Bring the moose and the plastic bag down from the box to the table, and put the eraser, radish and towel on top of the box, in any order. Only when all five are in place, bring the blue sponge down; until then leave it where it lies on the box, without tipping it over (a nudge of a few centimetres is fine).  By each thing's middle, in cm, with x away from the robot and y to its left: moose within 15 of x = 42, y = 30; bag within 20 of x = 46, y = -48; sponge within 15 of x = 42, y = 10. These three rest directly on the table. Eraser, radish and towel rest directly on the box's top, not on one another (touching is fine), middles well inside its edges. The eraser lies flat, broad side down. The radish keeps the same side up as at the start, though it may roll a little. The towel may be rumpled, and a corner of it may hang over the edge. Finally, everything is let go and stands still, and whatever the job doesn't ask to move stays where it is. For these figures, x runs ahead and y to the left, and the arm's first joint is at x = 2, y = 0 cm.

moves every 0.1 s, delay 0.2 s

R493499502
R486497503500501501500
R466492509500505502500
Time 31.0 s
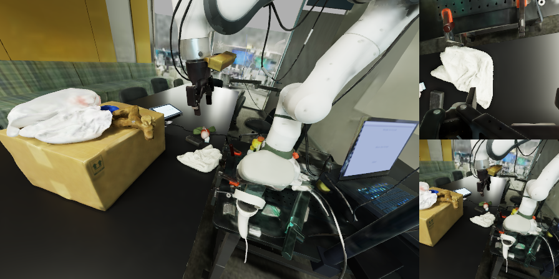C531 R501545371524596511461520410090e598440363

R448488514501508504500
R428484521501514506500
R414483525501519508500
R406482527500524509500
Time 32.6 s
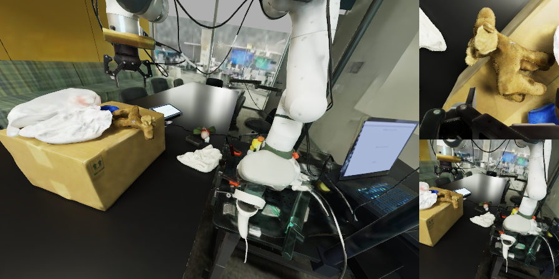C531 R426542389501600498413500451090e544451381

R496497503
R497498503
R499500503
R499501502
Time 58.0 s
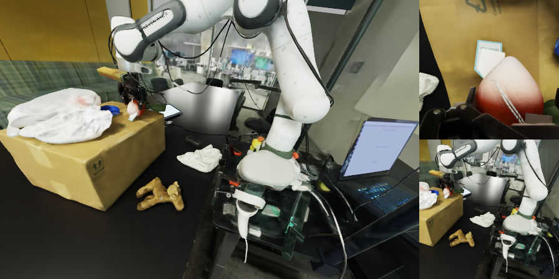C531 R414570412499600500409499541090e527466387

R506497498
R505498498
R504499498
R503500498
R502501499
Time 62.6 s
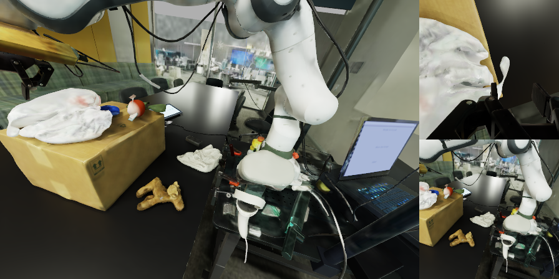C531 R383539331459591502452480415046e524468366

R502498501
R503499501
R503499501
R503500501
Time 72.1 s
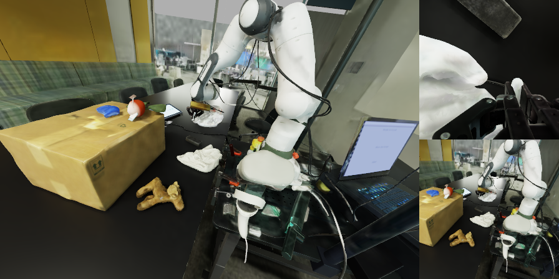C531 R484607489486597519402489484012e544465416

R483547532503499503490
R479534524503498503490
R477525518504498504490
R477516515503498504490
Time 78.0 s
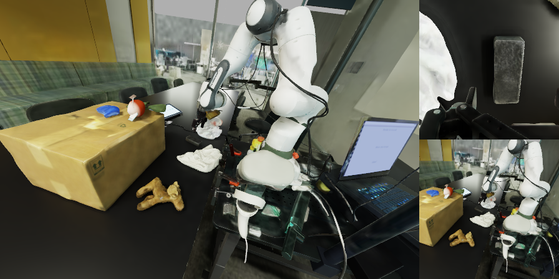C531 R495617467490599506448500415090e553463420

R500499498
hold
hold
hold
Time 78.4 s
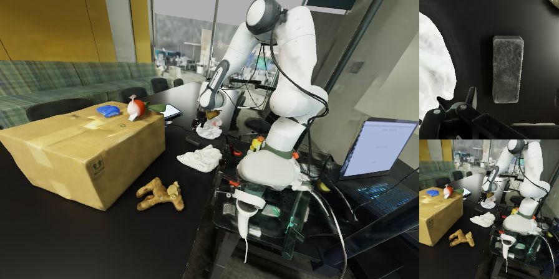C531 R495617466490599506448500415090e553463420

R502499500
R502499500
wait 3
R500505499
R500511499
R498529500
R496546500500499500500
R493557502
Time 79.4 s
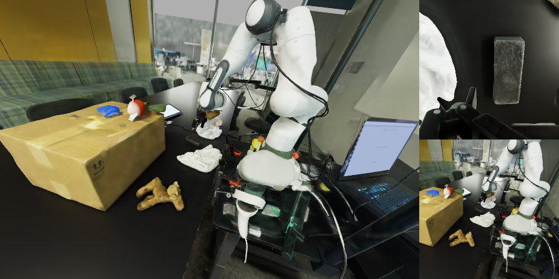C531 R495618466490599506448500415090e551465421

R491564505
R490557507
R490549508
R491537508
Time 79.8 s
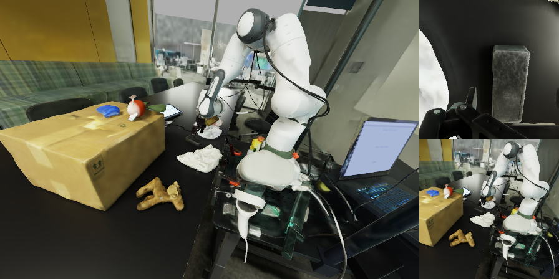C531 R495630465491599506449500414090e546472425

R491527507
R493518506
R494511504
R496508503500500501460
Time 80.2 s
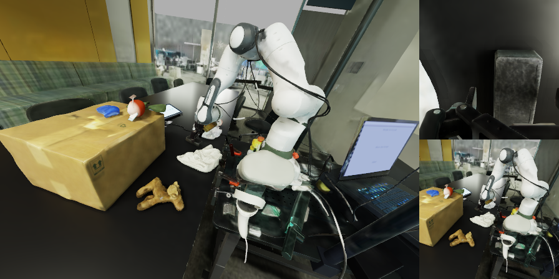C531 R494640467491599506449500414090e542481429

R497506502500500501460
R497506502500500501460
R498506501500500501460
R498506501500500501460
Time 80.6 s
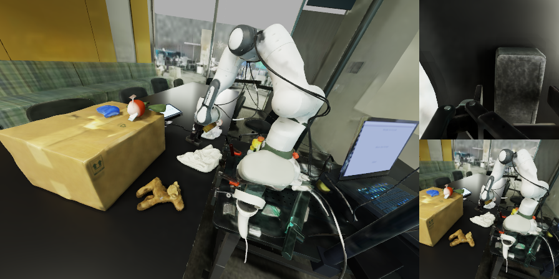C531 R493640467491599506449500414072e542482429

R499505501500500501460
R499504501500500500460
R499504501500500500460
R500504501500500500460
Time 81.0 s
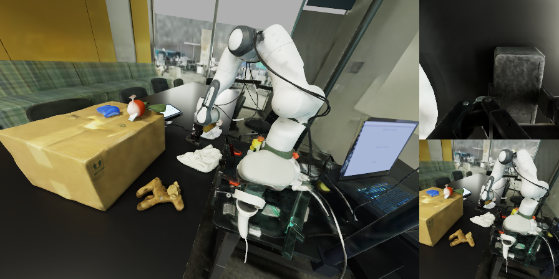C531 R493641467490599506449500414051e541482429

R500504500
R500504500
R500504500
R500504500
R500498499
R499491499
R496474497
R493458494
R493452493
R497451490
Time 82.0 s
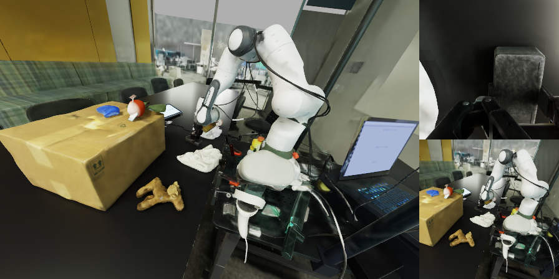C531 R491639468489599507449501414051e542481428

R505462488498500498490
R510473487497500497490
R512482487497500497490
R511487488497500497490
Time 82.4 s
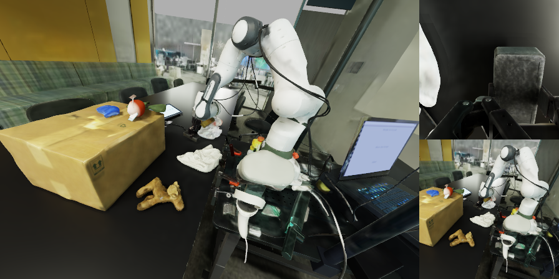C531 R487631469487599509449501414051e543476426

R510488489497500497490
R509487490497500498490
R507487492
R505489495
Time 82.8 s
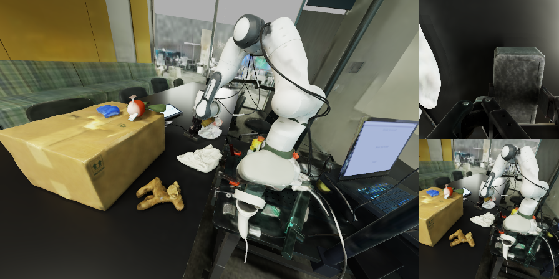C531 R489630467489599507449501414051e544474425

R503493497
R501497498
hold
R499503501
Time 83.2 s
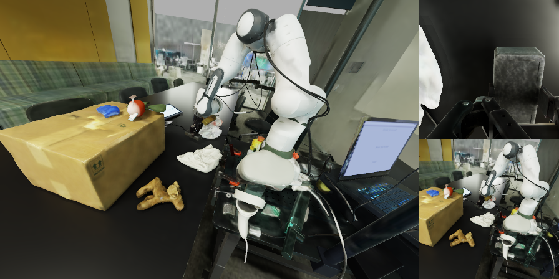C531 R491626465490599506449500414051e546471424

R498503502
R498503502
R498503502
R498503502
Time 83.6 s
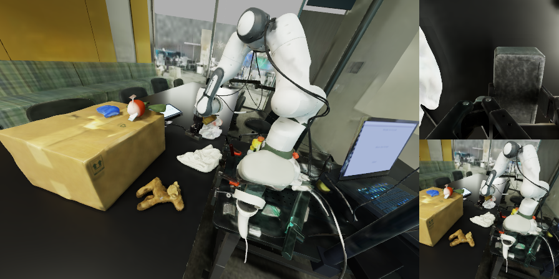C531 R491626465490599506449500414051e547471424

R498503502
R497503502
R497503502
R497503502
R497502502
R496494501
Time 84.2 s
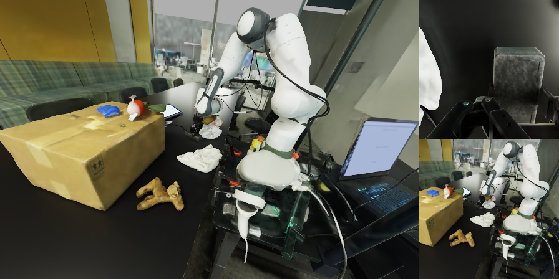C531 R491627465490599506449500414051e547471424

R495486500
R491466498
R488447495500499499490
R486424491500498498490
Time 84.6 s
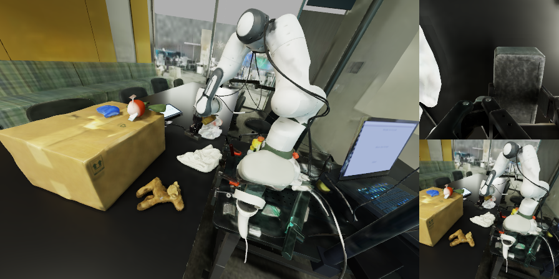C531 R489626466489599506449499414051e547470423

R485407488500497498490
R486399482501496498490
R489398476501496498490
R491402469501495498490
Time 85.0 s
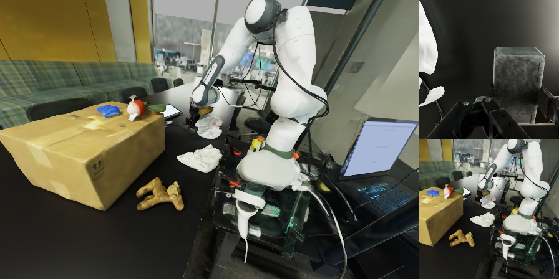C531 R479605464488599505451498413051e552460415

R492406464501495498490
R492411459501495497490
R491415456501495497490
R488420451501495498490
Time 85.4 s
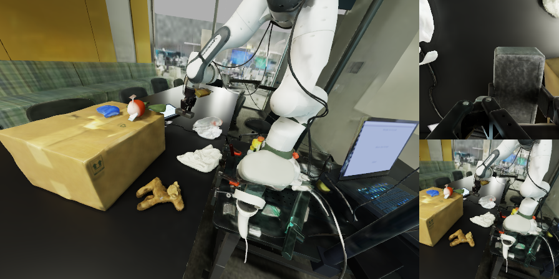C531 R471577456488599504456498410051e559449399

R484423447501495498490
R480430440501495499490
R477436436501495499490
R473447431501496499490
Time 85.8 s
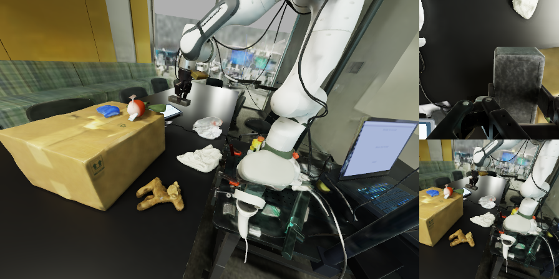C531 R464555440488599503463499407051e565443385

R471456428501497499490
R466471426501498499490
R462482425501498499490
R457499430501499498490
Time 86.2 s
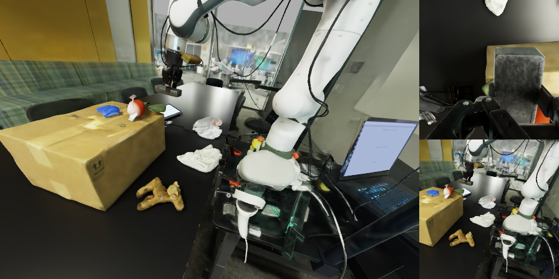C531 R453541417487599502470499405051e567441377

R452512436502499498490
R444530449502499498490
R437543459501499498490
R430557476501499499490
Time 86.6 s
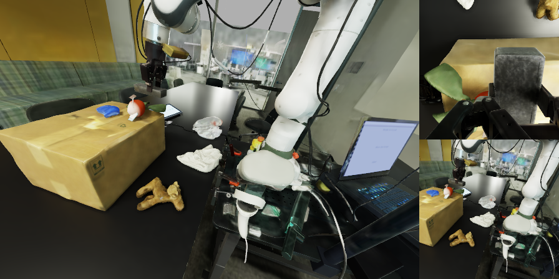C531 R443540396488599502474499404051e563443377

R426567488
R433568501
R442566509
R458555512501502502490
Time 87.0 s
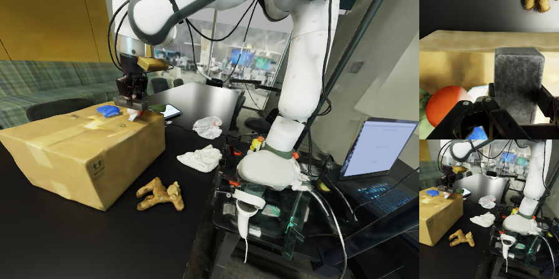C531 R427555385490599502477500403051e547451387

R471543512502502502490
R481528509503502502490
R488518508505502503490
R491509507505502503490
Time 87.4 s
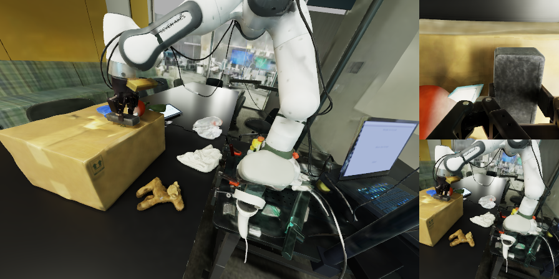C531 R417573386491600498478496403051e533462394

R493504506505502503490
R495502506505502502522
R495502507505503502522
R495502507505503502522
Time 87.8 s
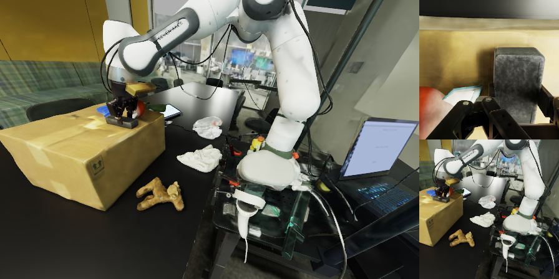C531 R416575386490600499478497403051e531464395

R496502508505502502515
R496502506504502502505
R498501504
R499500502
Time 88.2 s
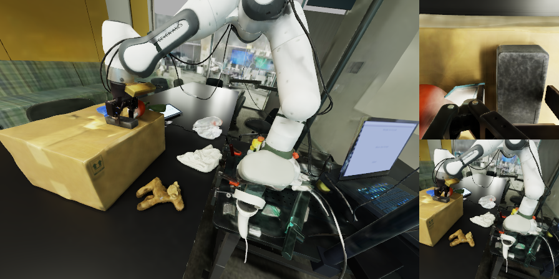C531 R415576387489599502476499403073e531465394

hold
hold
hold
hold
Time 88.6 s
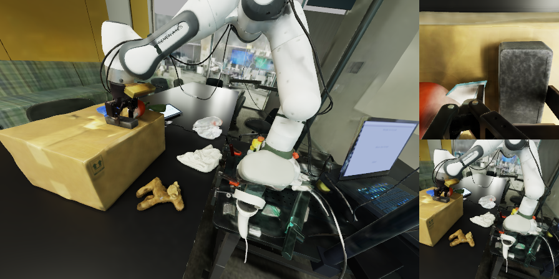C531 R414576388488599503475500403073e531464393

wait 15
R503493500
R504486499
R515472504499502499500
R528460508498504499500
R552467519497510498518
R573477529496515497518
R588497537496522496515
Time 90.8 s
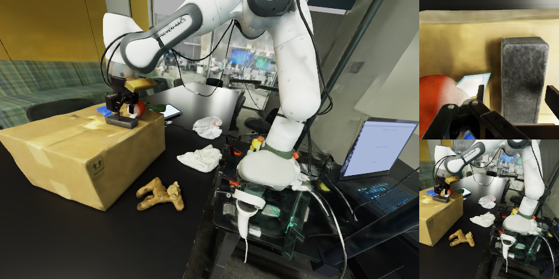C531 R417567390486599504471500404075e537459392

R592511541496528497505
R591523541495534498500
R588529540495539499500
R585532539495542499500
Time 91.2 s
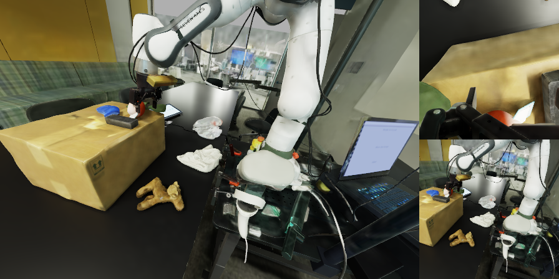C531 R437567402491600503452498412090e548450390

R581532538496544499500
R578533537496546499500
R575533537497547499500
R573535537497546499500
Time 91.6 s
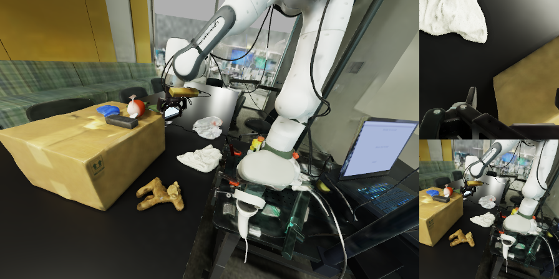C531 R463578416495600502421497439090e558445387

R571536537497545500500
R569538537497543500500
R568540538498541499500
R566543538498537499500
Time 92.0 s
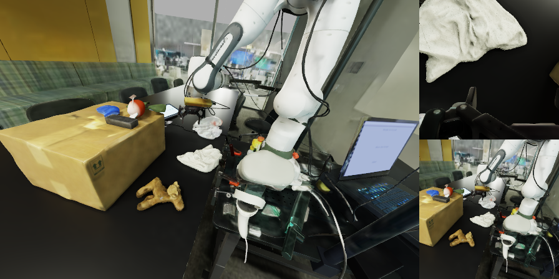C531 R487590429498600501402498481090e562444389

R563547539498534499500
R557548537499526499500
R551549535499520499500
R535541526499512499500
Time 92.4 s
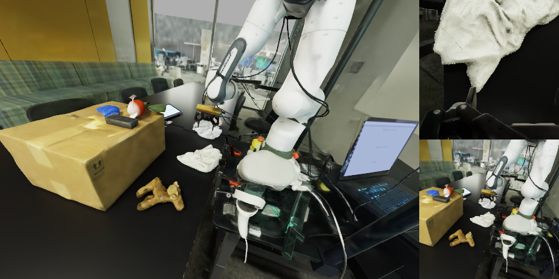C531 R512603442500600500403500523090e562446397

R521534519499507500500
R506523511
R498514508
R494508507
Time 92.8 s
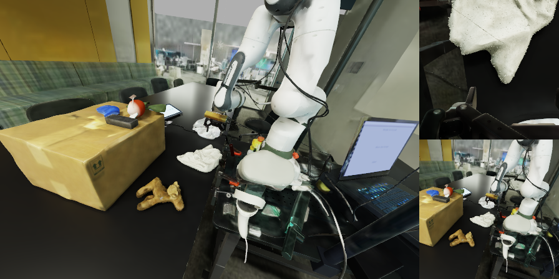C531 R523612448500600500406500534090e561450405

R493505507
R493505507
R493505507
R494505506
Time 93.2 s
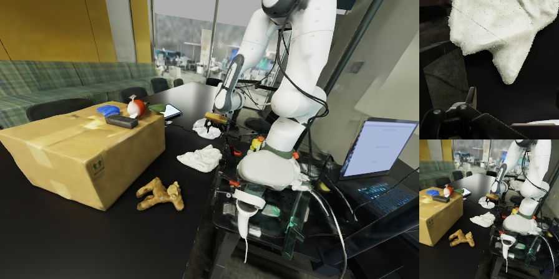C531 R524613448500600500406500535090e560451407

R496505503
R498504501
R499502499
hold
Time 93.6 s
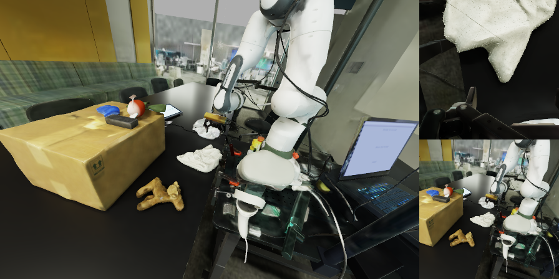C531 R522614450500600500406500534090e559452409

R499498498
R500498498
R500498499
R501498499
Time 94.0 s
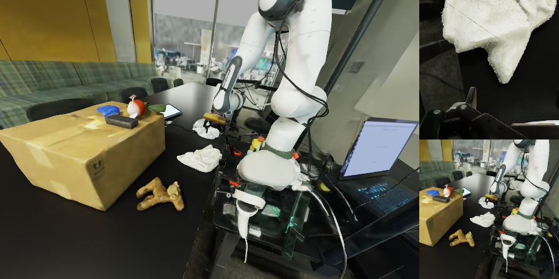C531 R522615450500600500406500534090e558453410

R501498499
R501498499
R501498499
R501498499
R501505499
R501513499
R501535499
R501557500
R500573501
R498584502
R496574498
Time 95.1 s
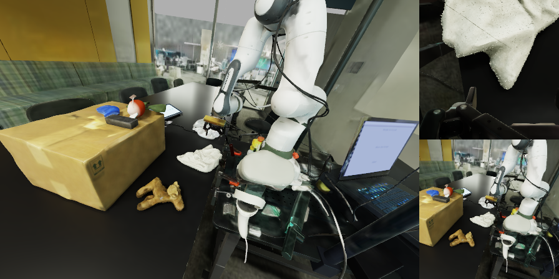C531 R523621448500600499406500534090e556457414

R494561494
R493541493
R493524492
R495513497
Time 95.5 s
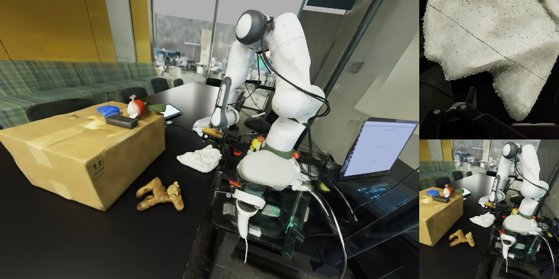C531 R522639445500600497406501534090e546471424

R498507501503500499500
R501505505503500499460
R503505506503500499460
R503505505503501499460
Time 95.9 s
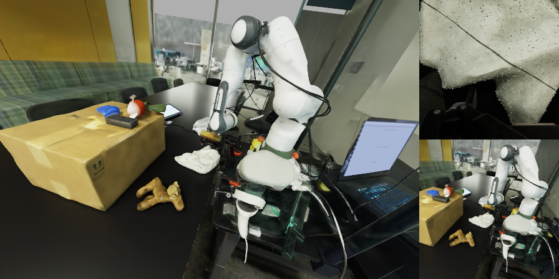C531 R519642443500600497406501533088e542475424

R503505504502501499460
R502505503502500500460
R501505501501500500460
R501504501501499500460
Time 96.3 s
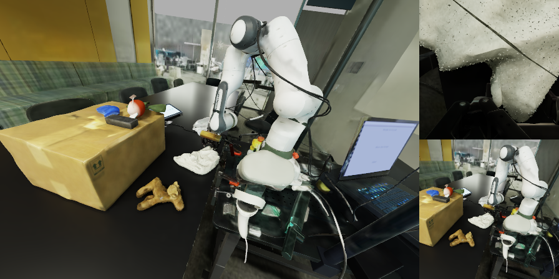C531 R520643444500600499406501534045e541475424

R502503501500499500460
R502503500500499500460
R502502500500499500460
R502502500
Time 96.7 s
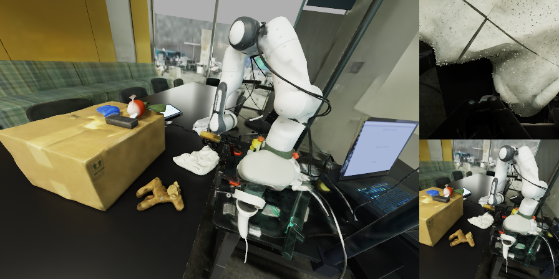C531 R520643444500600500406500534042e540476423

R502502500
R502502500
R502502500
R501496499
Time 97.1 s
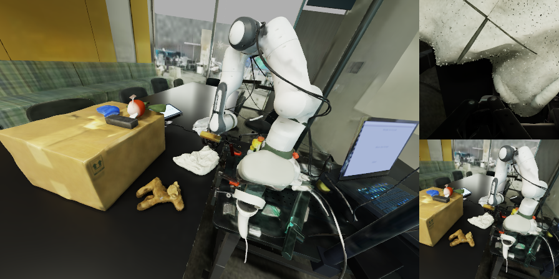C531 R520643444500600500406500534042e540475423

R501491499
R499474498
R497457498
R495441496
R495429492
R497434489
R499443487
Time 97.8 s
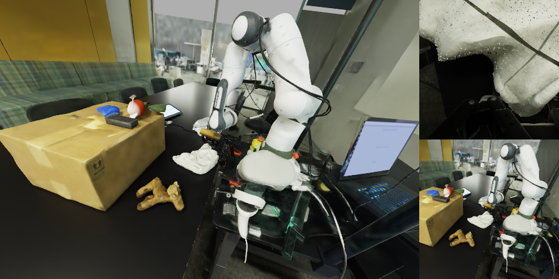C531 R518635446499600501406499534041e543470420

R503460487
R505474488
R506483489
R505487490
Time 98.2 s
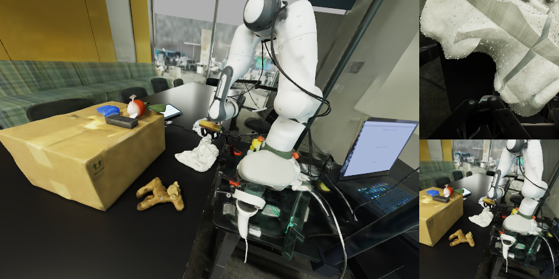C531 R516625446499600502406498533041e548461413

R503488493
R501490497
R500492500
R500496501
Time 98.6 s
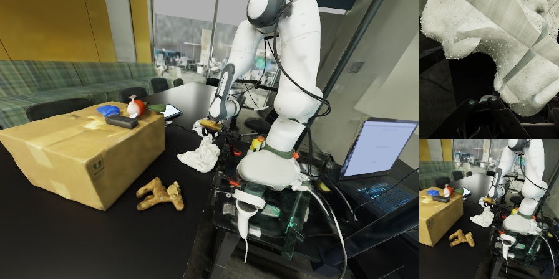C531 R517623443500600500406500533041e550458411

hold
R500502501
R500503501
R499503501
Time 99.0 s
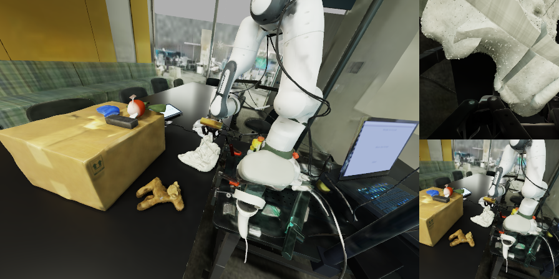C531 R518620443500600500406500533041e552456409

R499503501
R499503501
R499503501
R499503501
R499503501
R498503501
R498502501
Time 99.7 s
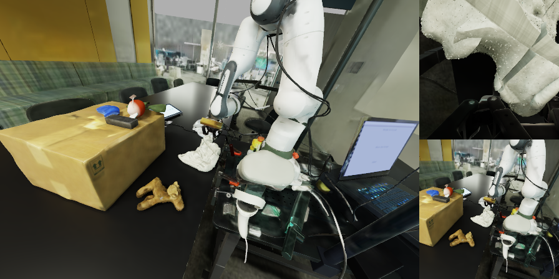C531 R518621443500600500406500534041e552456410

R495495499500499500490
R492488495500497500490
R486469485500492500490
R481451476500488500490
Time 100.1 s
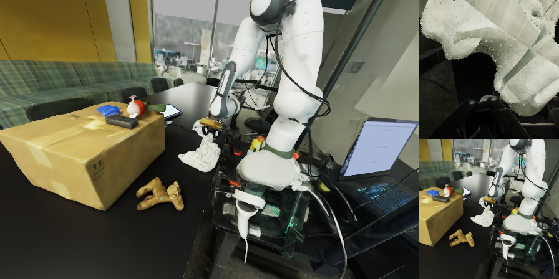C531 R517621442500600499406500533041e552456409

R476430466501483499490
R475414459501479499490
R477406454502478499490
R479403451502477500490
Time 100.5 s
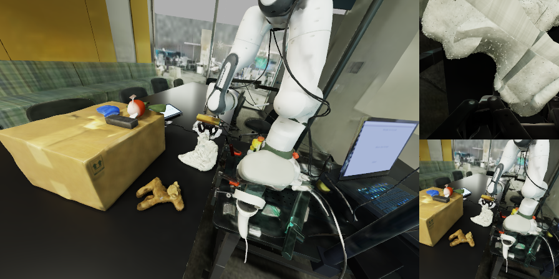C531 R509611437500600498403500524041e556451402

R480405449502477500490
R480408449501476500490
R476413446501475501490
R471418445500473501490
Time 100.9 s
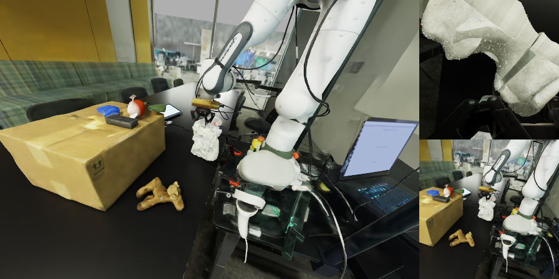C531 R498583423501600499400501499041e572441378

R464426440500470501490
R459433437499468501490
R454441433499466501490
R452446432498465500490
